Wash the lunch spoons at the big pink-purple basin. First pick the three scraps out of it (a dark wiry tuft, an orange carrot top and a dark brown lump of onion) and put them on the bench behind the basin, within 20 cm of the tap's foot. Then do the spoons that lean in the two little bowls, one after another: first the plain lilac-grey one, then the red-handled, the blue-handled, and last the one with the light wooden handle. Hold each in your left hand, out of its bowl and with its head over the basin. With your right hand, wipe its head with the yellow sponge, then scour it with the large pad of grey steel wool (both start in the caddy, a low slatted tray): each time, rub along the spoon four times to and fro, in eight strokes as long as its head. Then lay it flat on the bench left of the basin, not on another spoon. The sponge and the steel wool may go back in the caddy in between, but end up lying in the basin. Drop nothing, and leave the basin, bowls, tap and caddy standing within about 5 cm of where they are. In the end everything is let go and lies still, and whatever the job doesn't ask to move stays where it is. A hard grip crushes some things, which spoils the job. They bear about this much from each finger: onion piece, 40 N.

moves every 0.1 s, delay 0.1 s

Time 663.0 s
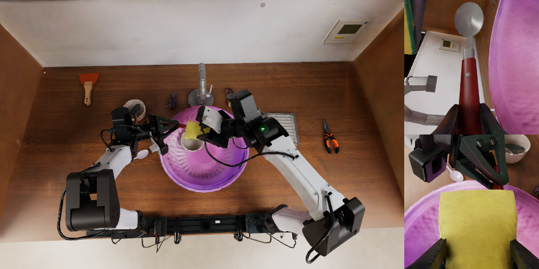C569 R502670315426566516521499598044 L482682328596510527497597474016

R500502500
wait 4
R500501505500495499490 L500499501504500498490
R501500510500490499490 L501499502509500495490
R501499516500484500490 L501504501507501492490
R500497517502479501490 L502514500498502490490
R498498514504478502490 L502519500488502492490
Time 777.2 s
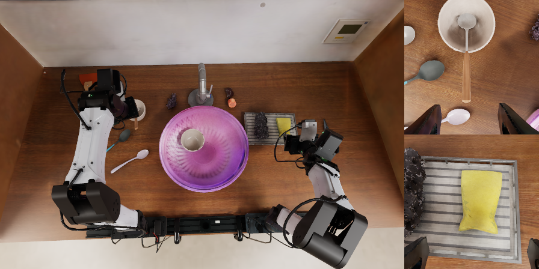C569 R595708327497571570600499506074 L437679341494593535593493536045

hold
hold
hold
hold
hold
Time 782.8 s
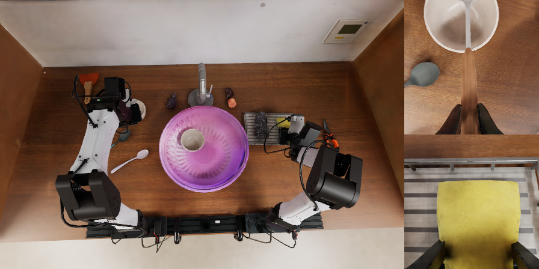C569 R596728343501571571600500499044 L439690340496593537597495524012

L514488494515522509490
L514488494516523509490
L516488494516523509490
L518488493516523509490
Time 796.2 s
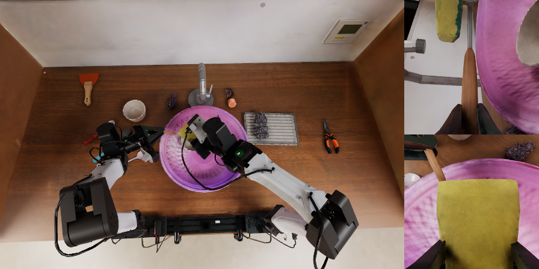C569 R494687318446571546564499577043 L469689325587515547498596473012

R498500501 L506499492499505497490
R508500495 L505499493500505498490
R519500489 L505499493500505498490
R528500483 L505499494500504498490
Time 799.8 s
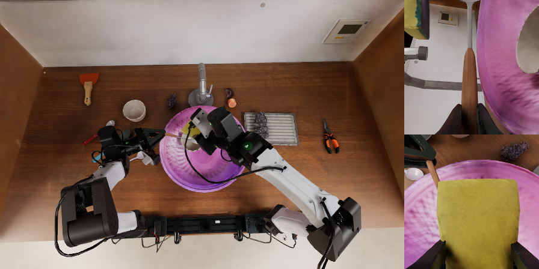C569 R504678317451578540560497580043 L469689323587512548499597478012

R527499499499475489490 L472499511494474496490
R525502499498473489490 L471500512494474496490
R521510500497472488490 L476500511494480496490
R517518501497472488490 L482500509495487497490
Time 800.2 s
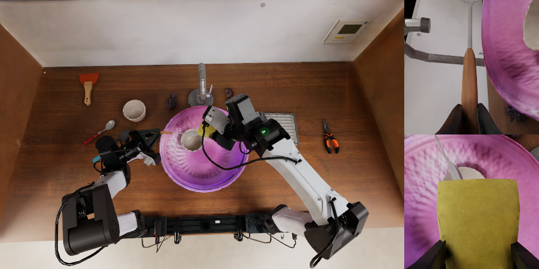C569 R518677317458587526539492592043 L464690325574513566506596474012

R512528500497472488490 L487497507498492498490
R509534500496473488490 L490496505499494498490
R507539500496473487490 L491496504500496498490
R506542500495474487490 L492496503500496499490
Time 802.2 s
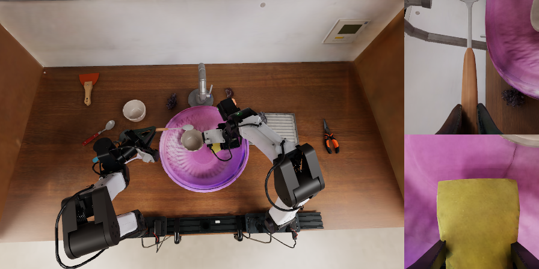C569 R527717322484599502478495597043 L461689327570513570509596473012

R503515490495500498490
R502510494497500499490
R500505496498500500522
R499501498499500500522
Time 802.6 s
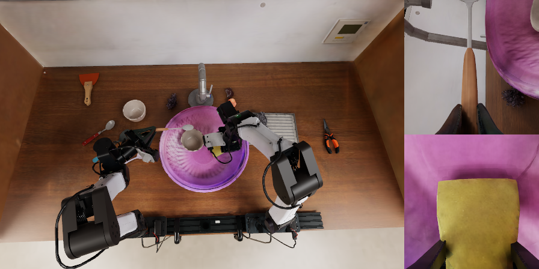C569 R528721319486599498478499598049 L461689327570513570509596473012

R499500499500500500514
hold
hold
hold
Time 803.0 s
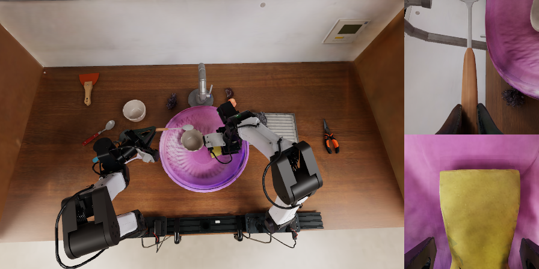C569 R528721319486599497478499598063 L461689327570513570509596473012

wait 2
R500485500
R501470500
R499466503
R498456512507506504500
R501450513509512506500
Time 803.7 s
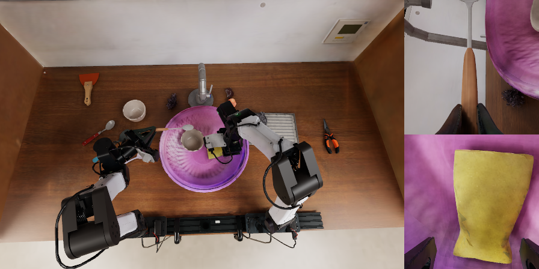C569 R529715317488599494479503598063 L461689327570513570509596473012

R506449512510519508500
R508451514510523509500
R512455512509526509500
R514460508507527509500
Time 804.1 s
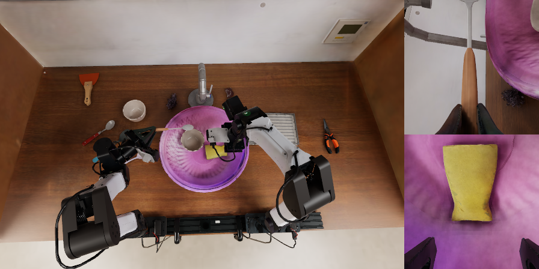C569 R532703319482598507499493600063 L461689327570513570509596473012

R516464504506528509500
R518468503505528509500
R519472504505528509500
R520474505506528509500
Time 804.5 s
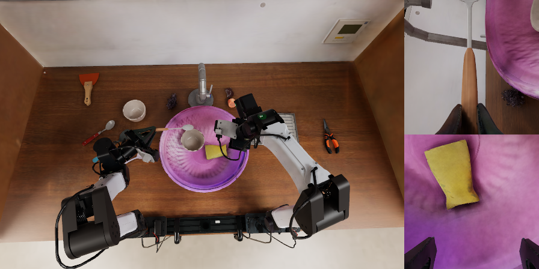C569 R536696320479596516522489597063 L461689327570513570509596473012

R523477505506528509506
R525479506506528509506
R527483506506528508509
R529485506506528508506
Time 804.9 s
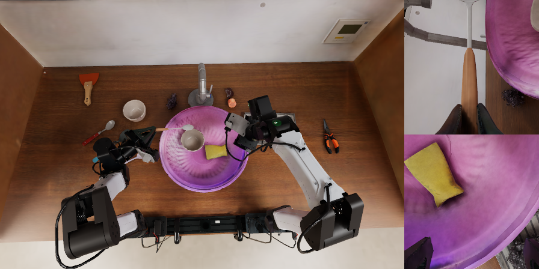C569 R542692321477593527548486587071 L461689327570513570509596473012

R531488506506528508508
R534490507507528507506
R534491506507528507508
R535492506506528507506
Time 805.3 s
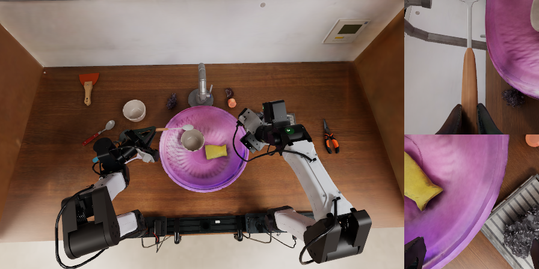C569 R550692322479590539570486570081 L461689327570513570509596473012

R536491506506528506500
R536491506507528506500
R534493505507528506500
R533495505507528506500
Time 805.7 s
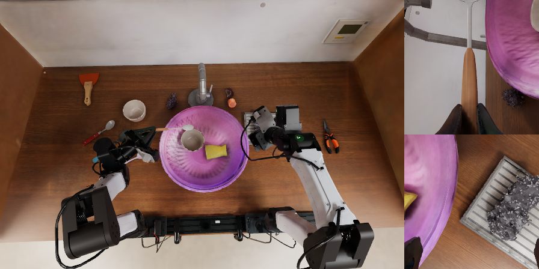C569 R559692324484586549586488549084 L461689327570513570509596473012

R528501504506528506500
R525505503506529507500
R519509501506527506500
R516510500505525505500
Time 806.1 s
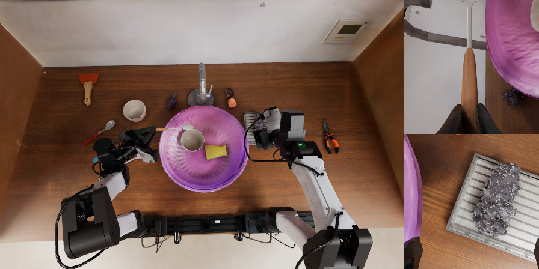C569 R564696326491582556596492527084 L461689327570513570509596473012

R513508499505522504500
R510503500504517503500
R508500500504514502500
R507498501505513502500
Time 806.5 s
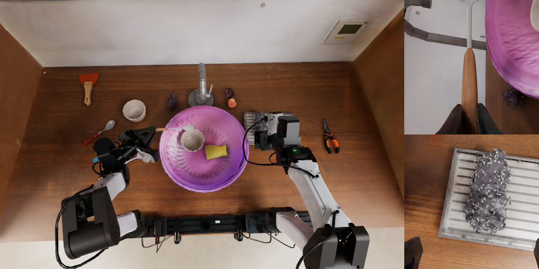C569 R565701326498581558599496510084 L461689327570513570509596473012

R506500501505512502500
R506500501504512502500
R506499501504511501500
R506498501504510501500
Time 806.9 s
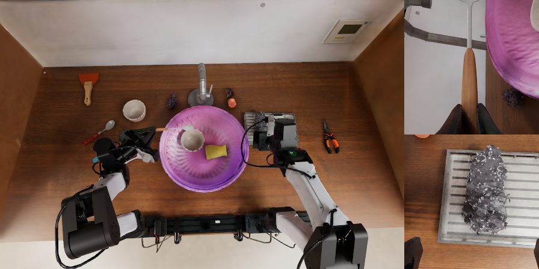C569 R565703326501580560600498502084 L461689327570513570509596473012

R506497501503508500500
R506495501503506499500
R505494502503504499500
R505494501503503499500
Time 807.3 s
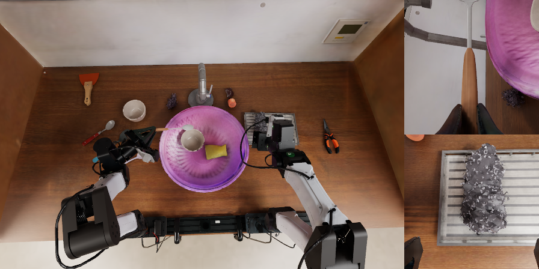C569 R565704326503580560600498498084 L461689327570513570509596473012

R505494501502503499500
R504494501502503499500
R503494501
R502495501
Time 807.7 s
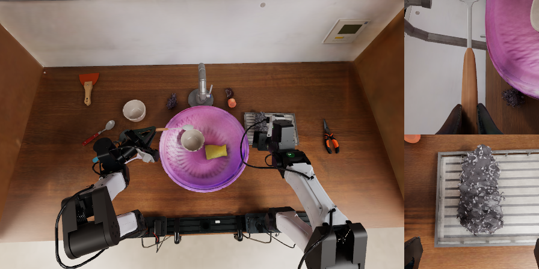C569 R566703326505579561600498495084 L461689327570513570509596473012

R501496501
R500498501
R499498501
hold
R500498501
R499498501
R499498501
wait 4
R500498501
R500498501
R500498501
R500498501
hold
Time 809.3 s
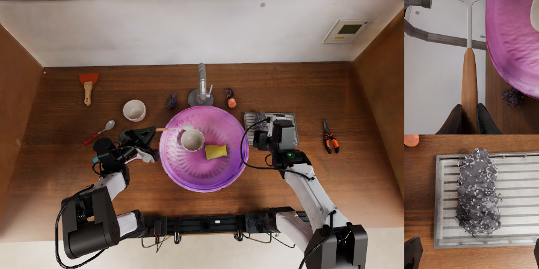C569 R567702326505578562600497495084 L461689327570513570509596473012

hold
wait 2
R514500506503499500500
R528500512507499500500
R530501512507498500500
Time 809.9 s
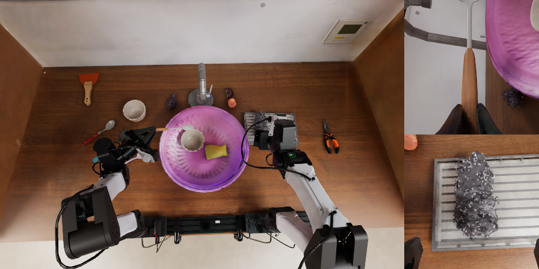C569 R571700330507574567600498491084 L461689327570513570509596473012

R517519514507494500500
R505534519508492500500
R500543512503492501500
R489550504499494501500
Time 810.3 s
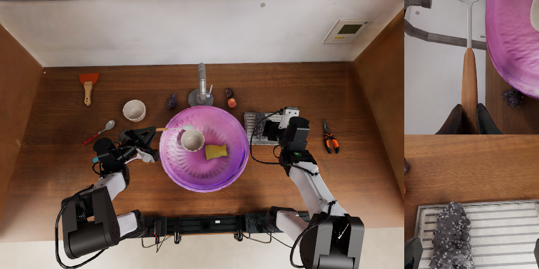C569 R577701340506562578600498493084 L461689327570513570509596473012

R478547505501495501500
R474548505501496501500
R481543496496498501500
R492542491494501501500
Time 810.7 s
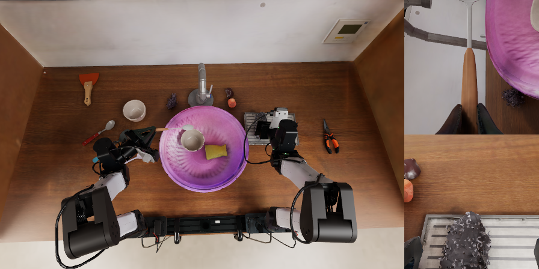C569 R570709345501556583600499500084 L461689327570513570509596473012

R497537492496502500500
R497541491495501500500
R498537488493501500500
R500532487494501500495
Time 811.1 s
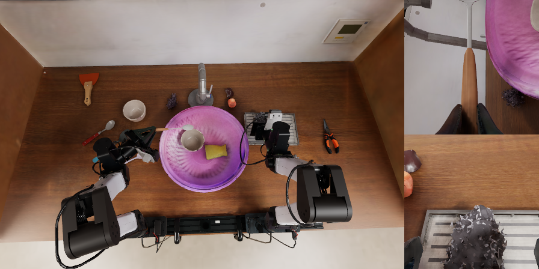C569 R568715347501555584600499499084 L461689327570513570509596473012

R500528488495501500495
R501530487494501500500
R501530486494501500500
R501528487495500500500
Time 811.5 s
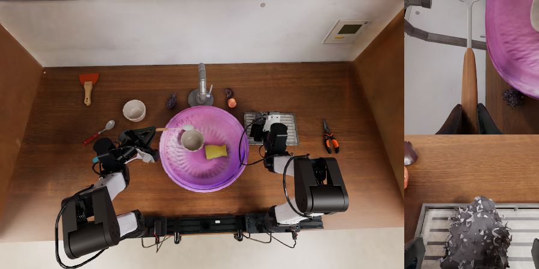C569 R568718347501554584600500499080 L461689327570513570509596473012

R501528486494500500500
R500529486494500500500
R500525486494500500500
R500522486494500500500
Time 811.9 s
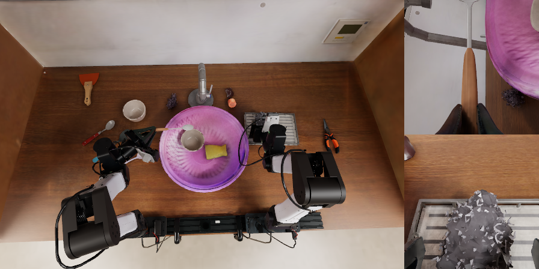C569 R568721347501554584600500499080 L461689327570513570509596473012

R500519486495500500500
R500518486495500500495
R500519486495500500495
R500519486494500500495
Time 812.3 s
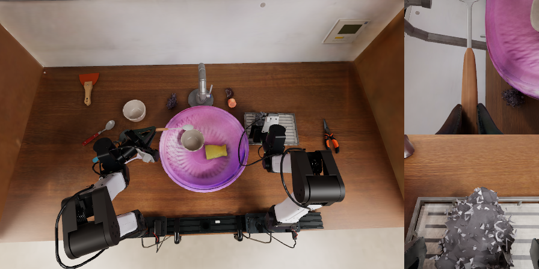C569 R568722346501555584600500499076 L461689327570513570509596473012

R500515489495500500495
R500507494498500500495
R500505496499500500495
R500502498499500500495
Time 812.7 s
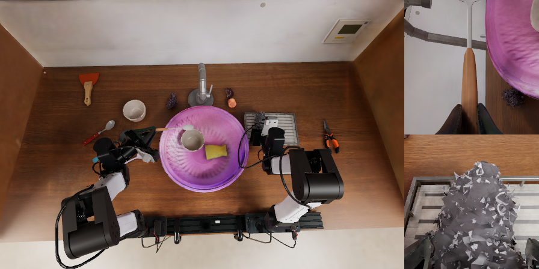C569 R568726344501558581600499499069 L461689327570513570509596473012

R500500500500500500495
R500499501500500500495
R500499501500500500495
R500499501500500500495
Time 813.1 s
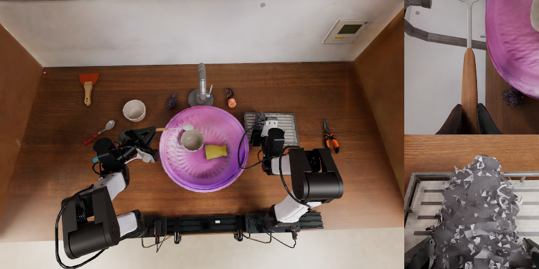C569 R568726343501558581600499499062 L461689327570513570509596473012

R500499501500500500495
R500499501500500500495
R500499501500500500495
R500498501501500500495
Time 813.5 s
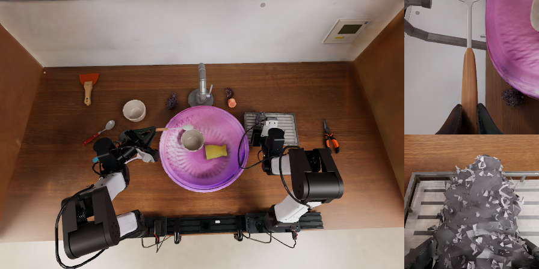C569 R568726343501558581600499499060 L461689327570513570509596473012

R500498501501500500495
R500498501501500500508
R500498501
R500498501
